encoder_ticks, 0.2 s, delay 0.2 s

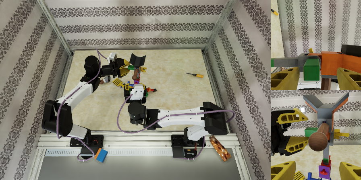R joints 81 84 55 27 79 8, 211 7 318, 100 5 -2, 5 -99 -9, 56. L joints -15 83 55 30 61 -90, 320 48 331, 18 -98 0, -3 0 100, 49. Camera -173 -11 966, 49 2 -87, 0 -100 -2
2972,3009,2673,2350,2948,2138,56,1872,2993,2669,2386,2747,1029,49

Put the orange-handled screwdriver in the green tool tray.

2972,3009,2673,2350,2948,2138,56,1910,2973,2646,2375,2797,1034,50
